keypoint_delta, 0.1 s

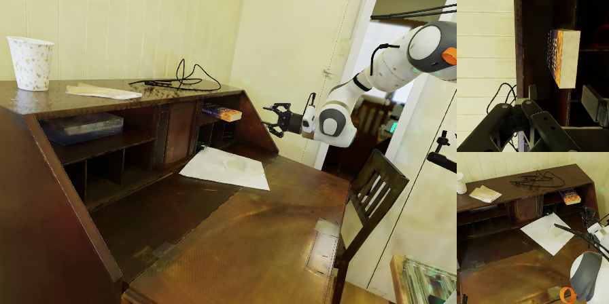R 192 232 1158, -87 3 49, 2 100 -2, 54. Camera 410, 6 34 94, 98 -19 0

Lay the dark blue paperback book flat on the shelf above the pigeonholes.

R499500503500499500499499501
